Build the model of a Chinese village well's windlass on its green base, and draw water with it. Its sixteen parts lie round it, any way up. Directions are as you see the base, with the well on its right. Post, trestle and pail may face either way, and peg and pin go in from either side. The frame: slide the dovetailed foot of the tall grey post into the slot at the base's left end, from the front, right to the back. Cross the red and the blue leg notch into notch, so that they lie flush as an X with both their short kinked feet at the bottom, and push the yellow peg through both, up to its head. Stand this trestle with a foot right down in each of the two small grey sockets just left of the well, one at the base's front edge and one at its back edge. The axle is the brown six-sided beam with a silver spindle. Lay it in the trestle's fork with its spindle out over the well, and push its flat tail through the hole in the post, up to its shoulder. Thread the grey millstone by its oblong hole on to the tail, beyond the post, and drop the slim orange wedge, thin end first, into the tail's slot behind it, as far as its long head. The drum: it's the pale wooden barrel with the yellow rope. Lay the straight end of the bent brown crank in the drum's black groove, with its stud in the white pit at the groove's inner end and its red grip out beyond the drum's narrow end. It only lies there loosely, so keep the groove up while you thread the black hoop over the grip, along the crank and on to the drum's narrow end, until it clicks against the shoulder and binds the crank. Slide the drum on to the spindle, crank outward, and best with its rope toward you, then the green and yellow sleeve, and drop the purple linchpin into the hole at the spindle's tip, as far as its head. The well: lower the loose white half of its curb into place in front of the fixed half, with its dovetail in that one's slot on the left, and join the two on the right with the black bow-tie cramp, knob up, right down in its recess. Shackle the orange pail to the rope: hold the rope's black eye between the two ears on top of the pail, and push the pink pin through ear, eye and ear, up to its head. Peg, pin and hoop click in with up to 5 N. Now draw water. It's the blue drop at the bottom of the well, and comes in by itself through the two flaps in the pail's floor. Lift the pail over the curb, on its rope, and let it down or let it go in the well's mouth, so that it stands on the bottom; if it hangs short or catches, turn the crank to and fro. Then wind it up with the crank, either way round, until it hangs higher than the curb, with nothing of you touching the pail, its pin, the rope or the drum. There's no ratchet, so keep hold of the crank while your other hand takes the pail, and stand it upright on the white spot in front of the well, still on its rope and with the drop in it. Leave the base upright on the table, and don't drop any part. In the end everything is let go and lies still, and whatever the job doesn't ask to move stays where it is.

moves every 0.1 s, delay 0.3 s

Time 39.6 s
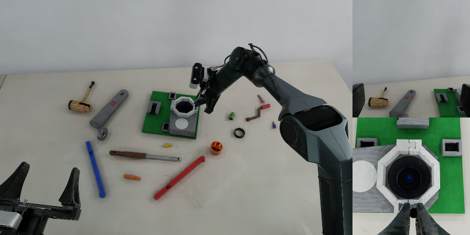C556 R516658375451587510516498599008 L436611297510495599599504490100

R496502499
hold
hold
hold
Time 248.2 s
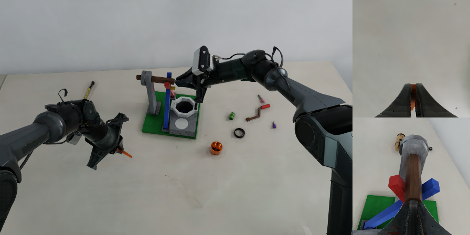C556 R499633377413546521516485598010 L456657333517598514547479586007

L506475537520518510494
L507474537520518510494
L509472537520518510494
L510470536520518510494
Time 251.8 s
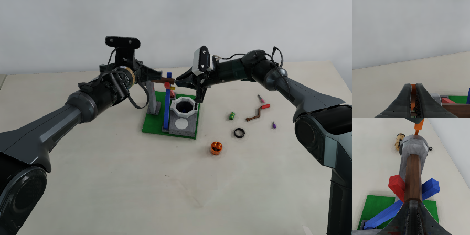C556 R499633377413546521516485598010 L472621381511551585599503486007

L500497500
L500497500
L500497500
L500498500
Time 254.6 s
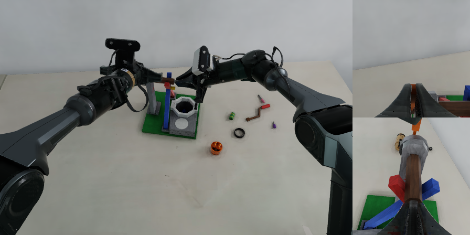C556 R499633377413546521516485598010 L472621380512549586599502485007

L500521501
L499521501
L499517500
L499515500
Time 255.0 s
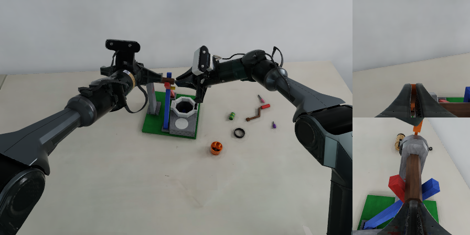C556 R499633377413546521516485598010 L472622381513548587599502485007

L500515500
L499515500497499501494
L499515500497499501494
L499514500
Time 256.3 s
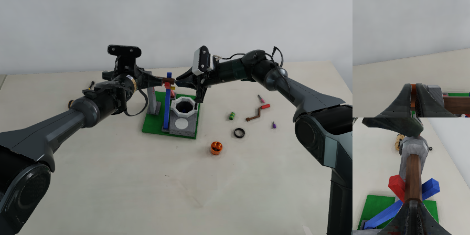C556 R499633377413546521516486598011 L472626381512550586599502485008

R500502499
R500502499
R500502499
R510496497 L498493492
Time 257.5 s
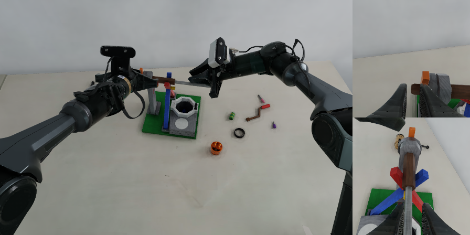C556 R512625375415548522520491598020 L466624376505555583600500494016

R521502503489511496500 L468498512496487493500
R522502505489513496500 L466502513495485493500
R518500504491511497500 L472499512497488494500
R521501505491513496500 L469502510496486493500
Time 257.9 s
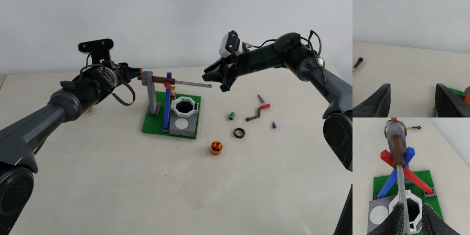C556 R520626376421557524532504595020 L454624378494561579599494513048

R524503506490515495500 L466504511495485492500
R519500505492512496500 L473500509497488493500
R522503506492514496500 L470503508496487492500
R525505506490515496500 L467506508494485491500
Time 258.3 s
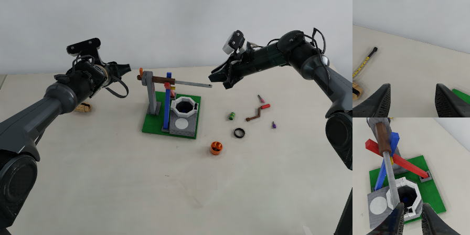C556 R526629378428564526544514589020 L445629380487568572595489528048

R529510506488518495500 L463509508493483489500
R532512505486520494500 L462511506492482488500
R532517504486520494500 L464512504492483487500
R532520503485520493500 L466512504492483486500
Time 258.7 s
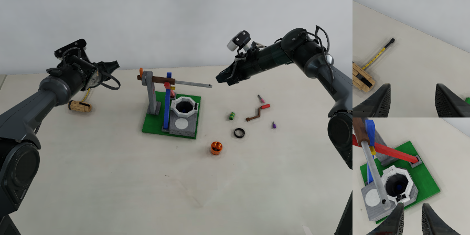C556 R533632380436571528558522578020 L435634382482575564588483544048

R532524502485519493500 L468511503492484485500
R532525501485519493500 L470511502493484484500
R532526500486519492500 L473510501493485484500
R532527499486519492500 L475509501493486483500
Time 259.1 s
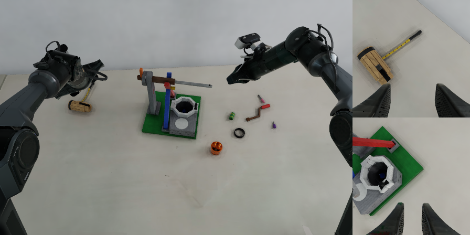C556 R544638381450582528578528557020 L422643381483586549573477565048

R533527498487520491500 L477508502494487482500
R534526498487520491500 L478507502494488482500
R535525498488521490500 L479505502495489481500
R535524497488521490500 L480503502496489480500
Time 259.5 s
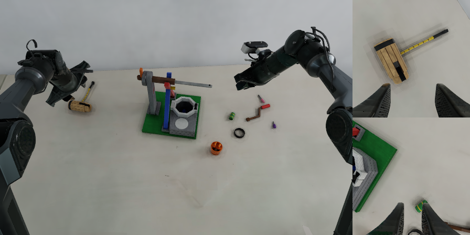C556 R553645381462589524589528537020 L415649380492592538558473577048

R535524497489521490500 L482502502497490479500
R535524497490520489500 L483502503498491479500
R525517498494514492500 L488498504500494486500
R521517498495511493500 L491498505501496489500
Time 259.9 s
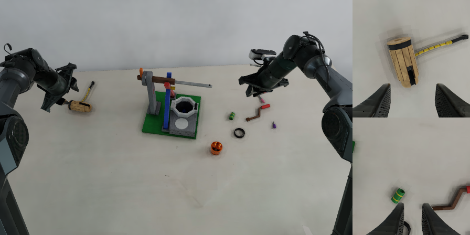C556 R565655380480596517598519509020 L409655379510595530537468587048

R519517499496510494500 L492498506501497490500
R518518499496510495500 L492499506501497490500
R516515499496508495500 L492498505502497492500
R512512500498505496500 L492499504502498495500
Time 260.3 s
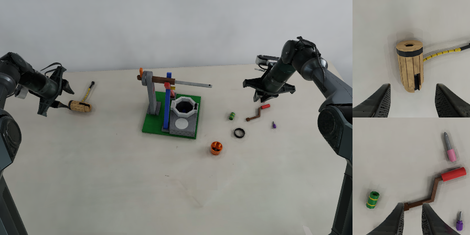C556 R571660379489599513599512494020 L406658379522593529527466590048

R508510501499503497500 L494498505502498497500
R506510501499502498500 L495498506503499498500
R506510501 L495498506503499498500
R506510502500502498500 L494497506503499499500
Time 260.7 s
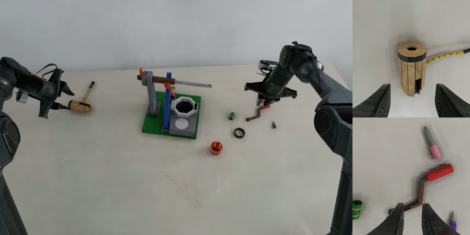C556 R575665379495599510599507486020 L405662379530591529521464591048

R506509503 L494497506503499499500
R506509503500502498500 L493497506503499499500
R505506502 L493494506503499499500
R504503502 L493491506503499500500
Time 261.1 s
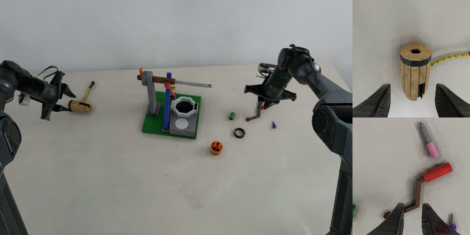C556 R576668378496600508598505484020 L405664379532590528520465591048

R504501502 L493490506504499501500
R503500503 L494489506504499501500
R503500503 L494489506503499501500
R503500502 L495489505503499500500
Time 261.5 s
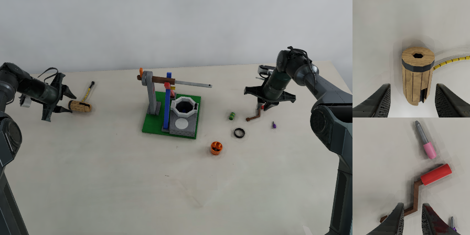C556 R576670378497600507598504482020 L405666380533590528520465591048

R502500502 L495490504503499500500
L496494502
L498495502
L500496501
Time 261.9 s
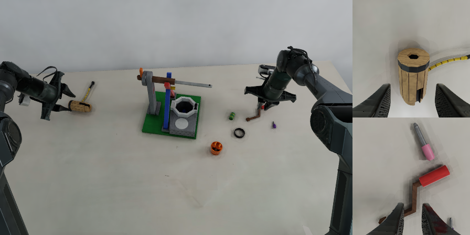C556 R577670379498600507598504482020 L404665381533590529519463591048

L501496501
L500496501
L501498501
hold
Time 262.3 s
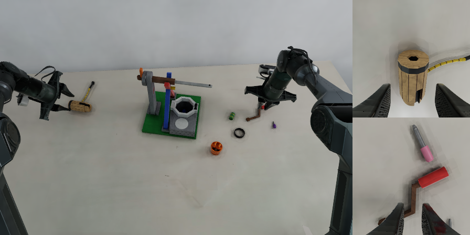C556 R577670379498600508598504482020 L404664381533589530519462591048

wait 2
L503507502
L505513504
L504512504
L504516504501500500500
L506518504
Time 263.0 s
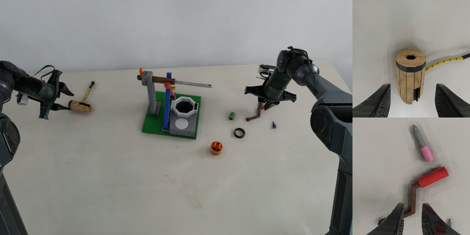C556 R577670379498600508598504482020 L404664381533589531519462590048

L506519504
L507519501
L507520500
L506519500
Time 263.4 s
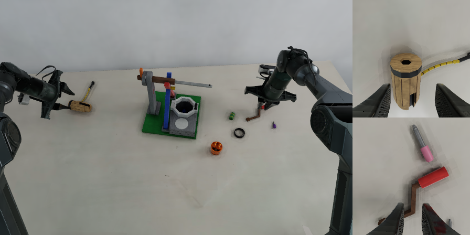C556 R577670379498600508598504482020 L404665383532588534519459589048

L506519501
L506519501
L505515501
L504511501
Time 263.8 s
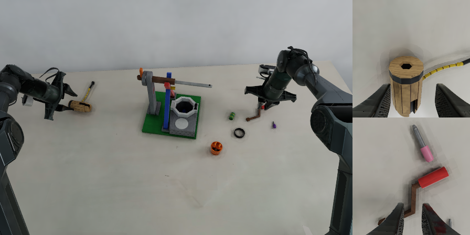C556 R577670379498600508598504482020 L405669384532589533519460590048

L503508501
L503508501
L503508500
L503508500
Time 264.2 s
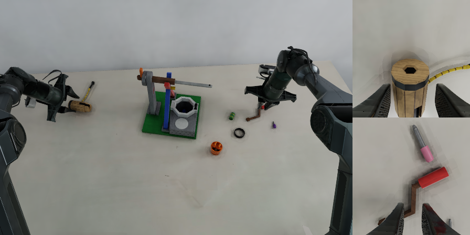C556 R577670379498600508598504482020 L405671384533589532519460590048

L503507500
L502505499
L501503499
hold
hold
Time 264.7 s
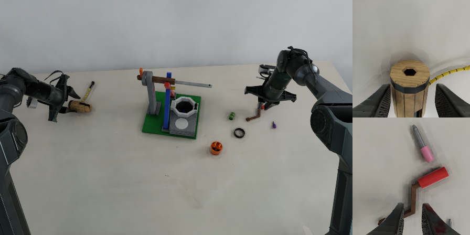C556 R577670379498600508598504482020 L406672384533589532519460590048

L500501499500500500476
L500501499499500500476
L500501499499500500488
L500501499500500500489
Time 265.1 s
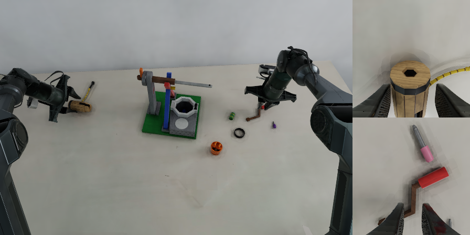C556 R577670379498600508598504482020 L406672384533589532519460590036

L500500499500500500489
L500501499499500500489
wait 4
R499506500
R499511500
R499513500
R499512498
R499512497
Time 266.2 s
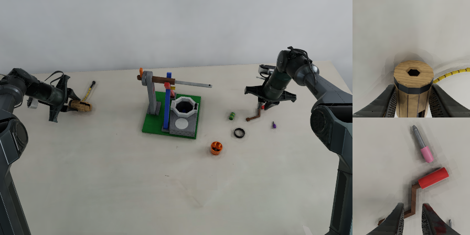C556 R577671379498600508598504482020 L406672384533589532519460590036

R499512497
R499512497
R500512497
R500511497
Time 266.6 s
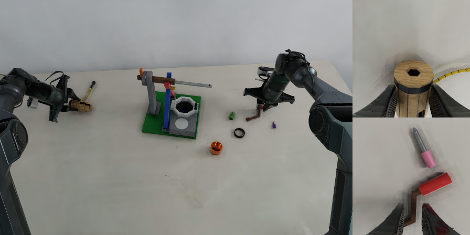C556 R577674380498600509598504482020 L406672384533589532519461590036

R500508497
R499506496
R499504496
R500504496
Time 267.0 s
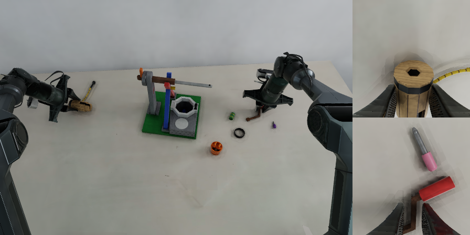C556 R577677380498600509598504482020 L406672384533589532519461590035

R500503497
R500503497
R500503497
R499502498
hold
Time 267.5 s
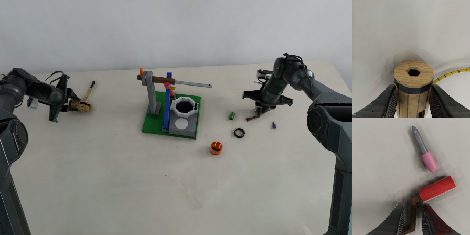C556 R577677380498600509598504482020 L406672384533589532519461590035

hold
hold
R500500500501500500480
R500500500501500500480
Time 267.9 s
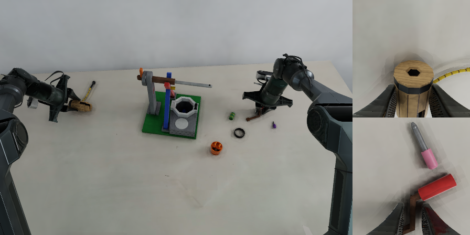C556 R577678379498600508598504482020 L406672384533589532519461590035

R500500500500500500494
hold
hold
hold
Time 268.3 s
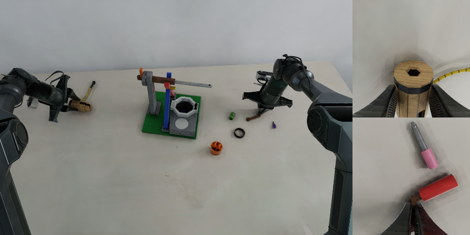C556 R577678379498600508598504482005 L406672384533589532519461590035

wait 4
R500490500 L501490500
R499481500 L501480500
R493467500504499500496 L509468499501499498490
R487455501507498501496 L517456500503498496490
R478452501510497501496 L529455499504497494490
R473456499511496502496 L539461498505497492490
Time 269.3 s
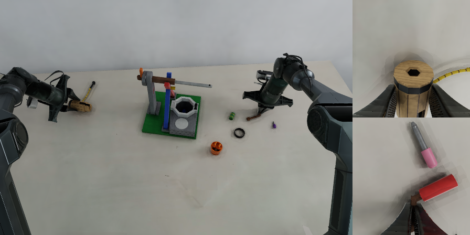C556 R577676379498600507598504482005 L406671383533589531519462591035

R471463498511495502496 L542470497504496491490
R469467497512495503496 L543479495504494491490
R467468497513495503496 L543484492504492491490
R465467496513495504496 L543487491504491491490
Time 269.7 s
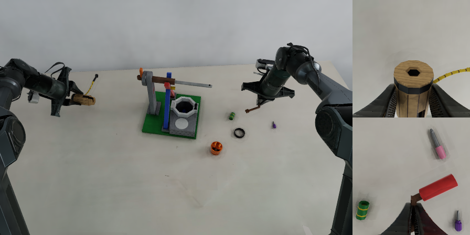C556 R570661378496598518599506487005 L417660382537587533514460590035

R474476498510496503496 L530488496504493493490
R474476496510496504496 L529488494503492494490
R471476492512496504496 L532489491502491494490
R466472490514495505496 L536490487501489493490
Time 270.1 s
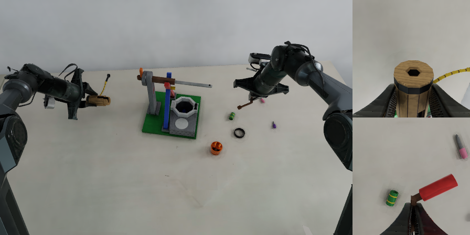C556 R561653377493596528599510493005 L429660379542584536506458591035

R473477494511496504496 L528490492502492494490
R473477493511496505496 L528490490501491495490
R471477490512496505496 L530490488501489495490
R467475487514495506496 L534491484500487495490
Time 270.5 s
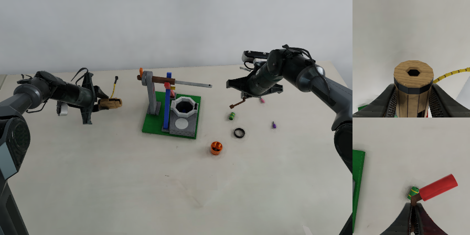C556 R553646373488592537599513500005 L440660375543582539496459591035

R474479491511496505496 L527491489500490496490
R473480492511496506496 L526491487500490496490
R470481491512495507496 L528491484500489496490
R466480489514495508496 L529492480499487496490
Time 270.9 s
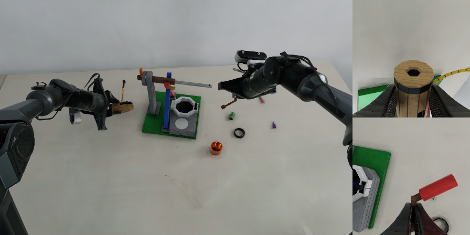C556 R544640369481587546598518507005 L450660371542581541486461591035

R460480490516494509496 L533493477499487495490
R457480491518493509496 L532493475499486495490
R463482494516494508496 L525492480499488496490
R462484495517495508496 L521492481499488496490
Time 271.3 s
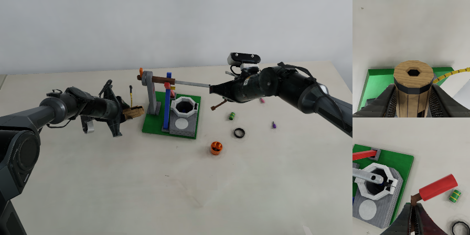C556 R535636365473580554596524514005 L460660365540581543475464590035

R460486497518495509496 L519493479500488496490
R466487498516496508496 L514493482500490497490
R465490501518498508496 L513494482500490497490
R462495503520499508496 L512494481500490497490
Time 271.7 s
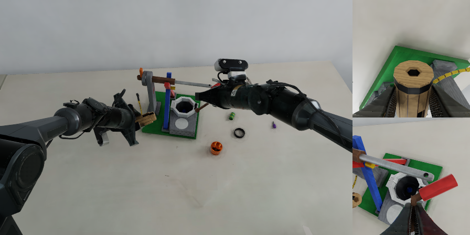C556 R520632362461565565592530526005 L470660356537581545463468587035

R470498503516500506496 L508493485501492497490
R472504504517502504496 L507494485501492497490
R471507505520504503496 L507494484501491497490
R471512501523507501496 L504494489501493498490
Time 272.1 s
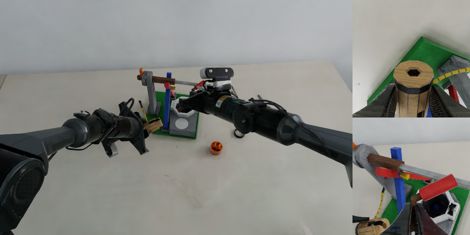C556 R507631361453549573588533534005 L475661349535581547455471584035

R474514496523508499496 L501493494501496499490
R485508496517507498496 L498493500501497499490
R490505495513506498496 L498493501
R492504494510505498496 L498493501
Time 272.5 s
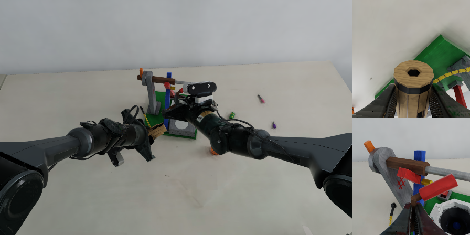C556 R497636360455531584589528537005 L478661345534581548449472582035

R493505494508505498496 L498493501
R492505494507504498496 L499494500
R494502496506503499496 L499497500
R495499498505502500496
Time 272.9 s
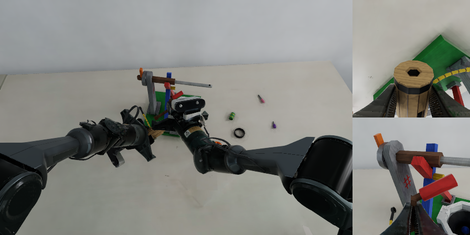C556 R494639358460523588591523535005 L477660345533581549449472581035

R496498499504501500496
R496499499503501500496
R495500498
R494500498
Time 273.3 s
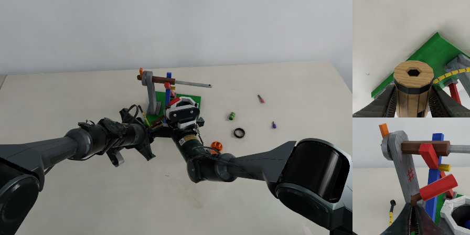C556 R491642356462521590592521534005 L477659346533580550448471580035

R496498499503501500496
R498496500503501500496
R500494501503501500496
R500495501
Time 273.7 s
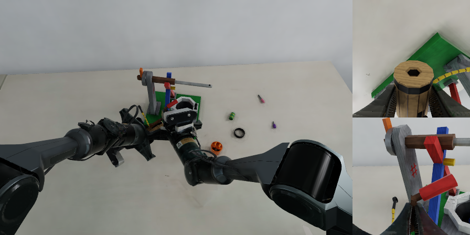C556 R490644355462521590592521534005 L477659345533580550448471580035

R500495502
R500494502
R500495501
R500497501
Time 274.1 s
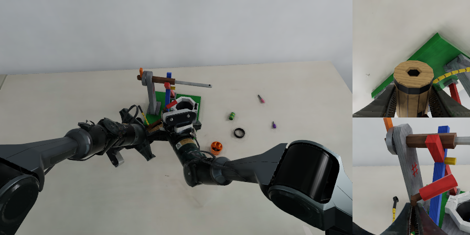C556 R490644355462520590592520534005 L477659345533580550448471580035

hold
hold
hold
hold
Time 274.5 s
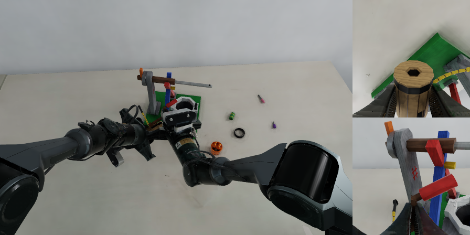C556 R490643355462518591592520534005 L477659345533580550448471580035

R502501501
R504502502498501500496
R505504502
R504504501
R504504501
R504504501
R503504501
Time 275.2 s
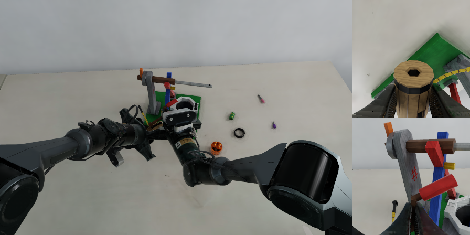C556 R490643356463518591592520534005 L477659345533580550448471580035

R503504500
R503504500
R503504500
R502503499
R501502499
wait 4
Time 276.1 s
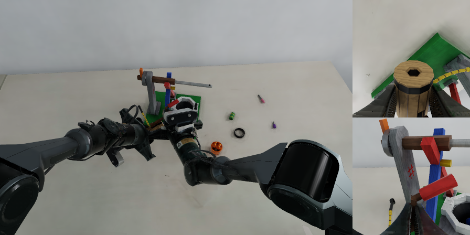C556 R491644356463520591592520533005 L477659345533580550448471580035

R500501499
R500502499
R501503499
R501503500
R501503500
R501502500
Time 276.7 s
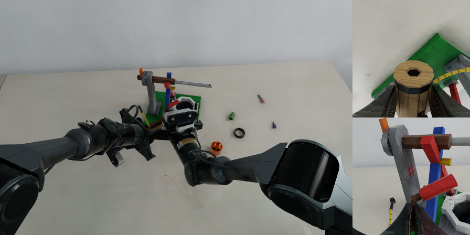C556 R491644355463520591592521533005 L477659345533580550448471580035

R501502500
R501502500
hold
hold
